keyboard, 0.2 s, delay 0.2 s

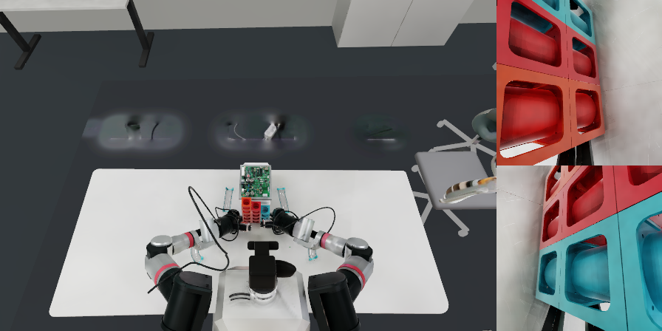R 95 1394 518, -54 65 53, 4 -61 79, 17. L -69 1398 514, 56 65 51, -7 65 -76, 0. Camera 1425, -2 86 51, 100 2 0

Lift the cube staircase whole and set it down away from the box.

R> a2 x1 L> d2
